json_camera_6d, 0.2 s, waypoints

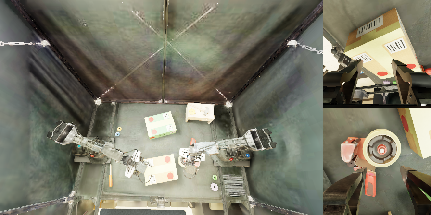R 177 334 922, -5 56 83, -97 -21 9, 54. L -128 383 899, 46 55 70, 36 -83 42, 51. Camera 1137, 1 -44 -90
{"right": {"position": [0.177, 0.334, 0.922], "rotation": [-0.230, 0.799, -0.555, -0.972, -0.215, 0.093], "gripper": 0.054}, "left": {"position": [-0.128, 0.383, 0.899], "rotation": [-0.813, -0.065, 0.579, 0.363, -0.834, 0.416], "gripper": 0.051}}

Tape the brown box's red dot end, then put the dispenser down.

{"done": true}
